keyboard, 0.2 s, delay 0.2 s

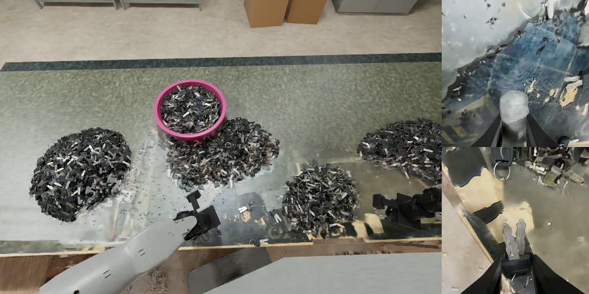R 600 796 137, 2 100 0, 35 -1 94, 28. L -29 833 133, 31 92 23, 86 -38 35, 21. Base. Head -20 63. Camera 897, 0 89 46, 100 0 0

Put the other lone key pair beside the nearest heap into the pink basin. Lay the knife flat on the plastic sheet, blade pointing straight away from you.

R> a24 r1 w13 e1 j1 x16 L> a6 r2 w4 i3 e5 j1 x13
